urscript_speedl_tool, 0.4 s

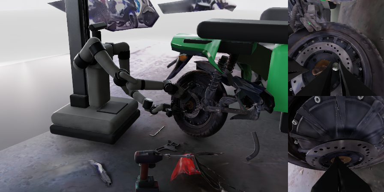R 303 666 1771, 58 49 65, 52 39 -76, 0. L 257 742 1738, 98 16 -13, -17 98 -6, 15. Camera 956, 0 34 94, 100 0 0

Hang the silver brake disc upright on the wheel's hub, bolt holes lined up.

speedl(in_tool([0.002, -0.001, 0.010, 0.00, 0.00, 0.00]), a=5) # right
rq_move(255) # right
speedl(in_tool([-0.022, -0.001, 0.023, 0.01, 0.01, -0.01]), a=5) # left
rq_move(226) # left
